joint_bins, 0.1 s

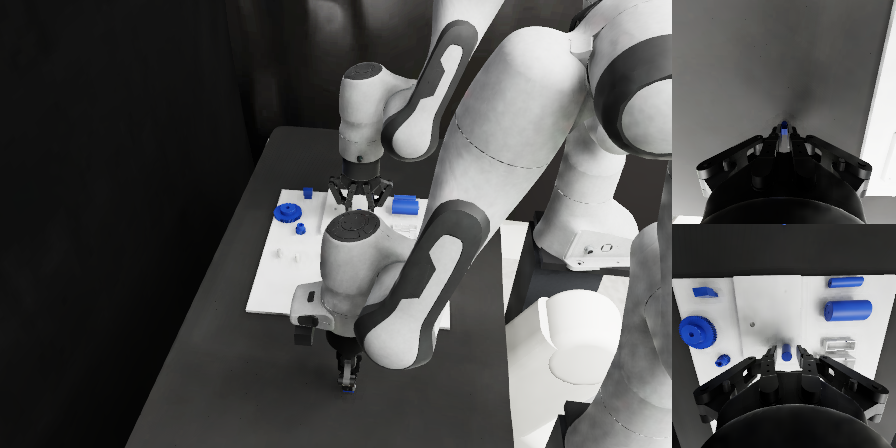R joints 1 12 2 -147 -1 159 47, 445 -228 51, 0 0 -100, -100 -4 0, 32. L joints 1 10 -8 -153 5 163 -59, 412 192 42, 0 0 -100, 4 -100 0, 9. Camera 345 798 880, 11 -76 -64, -99 -15 0

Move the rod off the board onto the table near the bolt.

128 128 128 128 128 128 128 96 128 128 128 128 128 128 128 0
